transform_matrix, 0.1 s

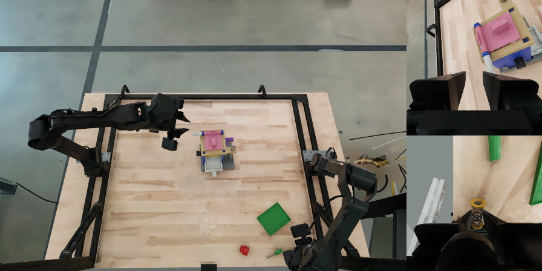R -317 -361 32, 6 -25 -97, 98 21 0, 20. L 114 79 213, 26 -68 -69, -86 16 -48, 23. Camera -302 28 1027, 42 -1 -91, 0 -100 1
right matrix: -0.205 0.977 0.058 -0.317 0.946 0.213 -0.245 -0.361 -0.252 0.004 -0.968 0.032; gripper: 0.020
left matrix: -0.430 -0.865 0.259 0.114 -0.719 0.155 -0.677 0.079 0.546 -0.478 -0.688 0.213; gripper: 0.023

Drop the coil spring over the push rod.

right matrix: -0.206 0.977 0.046 -0.317 0.948 0.211 -0.238 -0.357 -0.242 -0.005 -0.970 0.033; gripper: 0.000
left matrix: -0.430 -0.865 0.259 0.114 -0.719 0.154 -0.678 0.079 0.546 -0.478 -0.688 0.213
